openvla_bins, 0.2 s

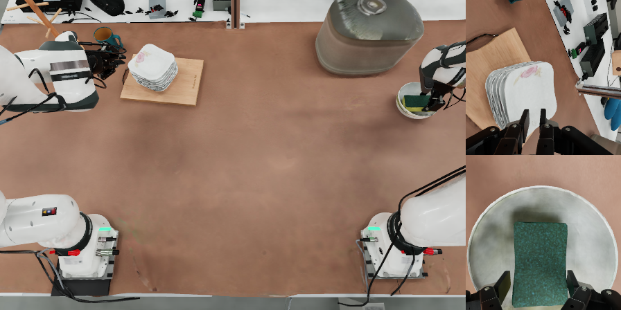R 770 -213 1116, 4 38 93, 16 -92 36, 72. L -402 -345 998, 41 -36 84, 41 -74 -53, 18. Camera 1032, -1 -36 -93

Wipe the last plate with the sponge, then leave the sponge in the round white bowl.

128 123 115 129 128 129 208 128 128 128 128 128 128 52
